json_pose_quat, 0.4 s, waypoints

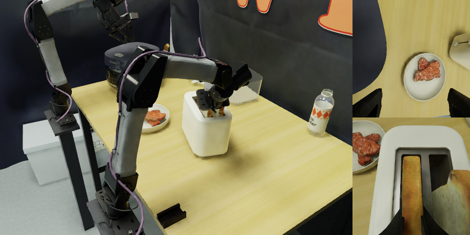R 406 -173 184, 22 70 -68, 95 -31 -2, 12. L 324 279 306, 43 -30 -85, 12 -92 38, 66. Camera -150 -873 697, 44 72 -54, 85 -53 0
{"right": {"position": [0.406, -0.173, 0.184], "rotation": [0.241, -0.744, -0.535, -0.320], "gripper": 0.012}, "left": {"position": [0.324, 0.279, 0.306], "rotation": [0.177, 0.957, 0.102, 0.205], "gripper": 0.066}}

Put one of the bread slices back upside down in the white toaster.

{"right": {"position": [0.405, -0.172, 0.250], "rotation": [0.236, -0.741, -0.537, -0.328], "gripper": 0.004}, "left": {"position": [0.349, 0.220, 0.316], "rotation": [0.298, 0.928, 0.171, 0.145]}}
